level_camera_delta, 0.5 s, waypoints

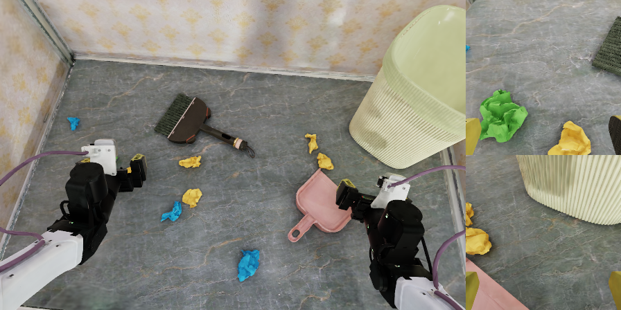R 326 693 205, 16 52 84, 97 5 -22, 93. L -287 690 281, -7 53 85, 100 4 6, 93. Camera 757, 0 92 39, 100 0 0

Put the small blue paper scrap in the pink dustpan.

R469474532468501508500 L441484547473487492499
